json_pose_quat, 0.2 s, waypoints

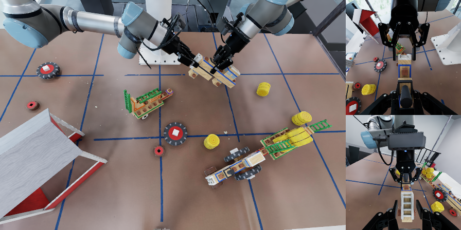R 333 155 236, 18 83 -53, 96 -5 26, 55. L 347 237 204, 22 -48 -85, -96 5 -28, 32. Camera 803 5 700, -42 7 -90, 6 100 5
{"right": {"position": [0.333, 0.155, 0.236], "rotation": [0.241, -0.588, -0.647, -0.420], "gripper": 0.055}, "left": {"position": [0.347, 0.237, 0.204], "rotation": [0.082, 0.637, -0.719, 0.264], "gripper": 0.032}}

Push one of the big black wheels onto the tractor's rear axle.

{"right": {"position": [0.349, 0.121, 0.265], "rotation": [0.230, -0.606, -0.647, -0.402], "gripper": 0.050}, "left": {"rotation": [0.081, 0.638, -0.719, 0.264], "gripper": 0.022}}
